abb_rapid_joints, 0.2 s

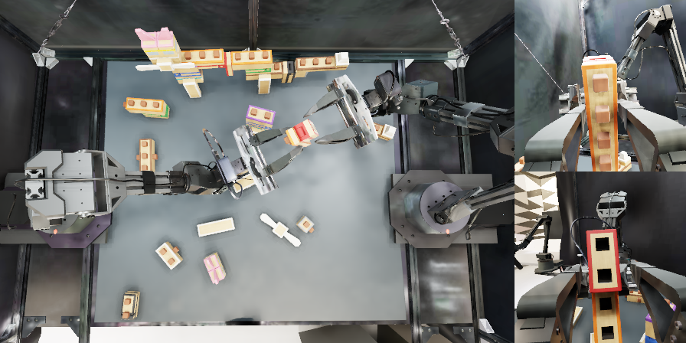R joints -57 10 45 106 100 -145, 157 -123 254, -39 86 32, 91 42 -1, 48. L joints 8 33 23 -13 -86 11, 138 -86 232, 36 -77 52, -90 -43 -2, 31. Camera 0 0 850, 11 -2 -99, 0 -100 2
T_ROB_R: MoveAbsJ [-57.3,9.6,45.0,106.3,99.8,-145.5], vmax, fine, tool0;
T_ROB_R: g_MoveTo 48.2;
T_ROB_L: MoveAbsJ [7.9,32.6,22.7,-13.1,-86.5,11.0], vmax, fine, tool0;
T_ROB_L: g_MoveTo 31.4;

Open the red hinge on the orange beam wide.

T_ROB_R: MoveAbsJ [-56.8,8.8,44.6,106.4,99.7,-145.4], vmax, fine, tool0;
T_ROB_R: g_MoveTo 48.9;
T_ROB_L: g_MoveTo 0.0;
